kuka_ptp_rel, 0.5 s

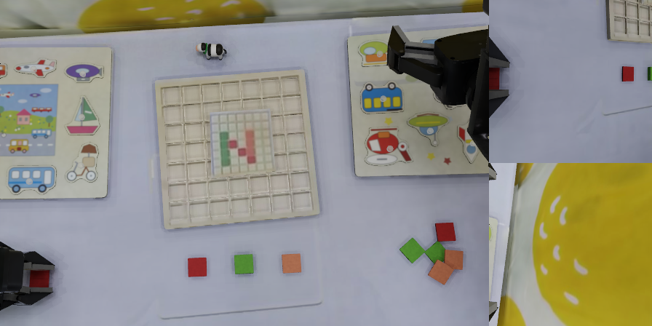R joints -1 -14 -6 -141 -32 82 -13, 460 -228 216, 80 10 -59, 14 -99 1, 107. L joints 34 29 16 -116 -29 -5 -84, 202 278 26, -1 -50 -87, -100 2 0, 24. Camera 158 5 837, 23 -1 -97, -4 -100 0

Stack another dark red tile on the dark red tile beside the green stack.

L: PTP_REL {A1 -1.04, A2 -3.86, A3 -11.69, A4 -11.50, A5 -9.25, A6 13.93, A7 0.28}
L: GRIP(17.0)
